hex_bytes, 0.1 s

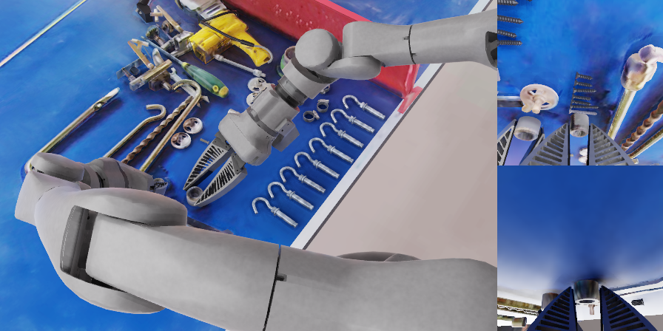R -97 1036 667, -67 62 -42, 53 0 -85, 30. L -173 1026 679, 28 79 55, -89 0 46, 23. Camera 1055, 0 82 57, 100 0 0

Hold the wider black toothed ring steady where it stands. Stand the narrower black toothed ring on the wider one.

800800800800800800D3E7E480B8027F87F57FBE5D
